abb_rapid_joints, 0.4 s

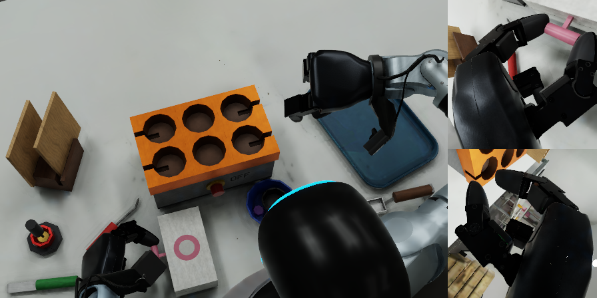R joints -64 -91 59 2 -17 -52 -15, 270 -146 196, 35 20 -91, 8 97 24, 19, tips 13 74 130, 13 96 130, -36 41 63. L joints 21 24 12 -27 20 7 -35, 191 150 41, -10 -71 -70, -99 15 -1, 35, tips 3 -66 131, 3 -106 131, -41 -45 60. Camera -69 135 950, 40 -17 -90, -39 -92 0
T_ROB_R: MoveAbsJ [-63.7,-91.1,59.5,1.6,-16.7,-52.4,-15.4], vmax, fine, tool0;
T_ROB_R: g_MoveTo 18.7;
T_ROB_R: Set_thumb [12.8,73.8,130.1];
T_ROB_R: Set_index [13.0,95.9,129.9];
T_ROB_R: Set_middle [-35.8,40.8,62.6];
T_ROB_L: MoveAbsJ [21.1,23.7,11.8,-26.9,20.0,7.3,-35.0], vmax, fine, tool0;
T_ROB_L: g_MoveTo 35.4;
T_ROB_L: Set_thumb [2.6,-66.1,130.6];
T_ROB_L: Set_index [2.6,-106.4,131.5];
T_ROB_L: Set_middle [-40.5,-44.5,59.8];

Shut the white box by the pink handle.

T_ROB_R: g_MoveTo 23.6;
T_ROB_R: Set_thumb [12.9,74.3,130.0];
T_ROB_R: Set_index [13.1,95.3,129.7];
T_ROB_L: MoveAbsJ [21.0,24.1,12.3,-26.8,20.2,7.2,-35.1], vmax, fine, tool0;
T_ROB_L: g_MoveTo 53.6;
T_ROB_L: Set_thumb [1.9,-63.0,131.2];
T_ROB_L: Set_index [2.0,-108.8,132.0];
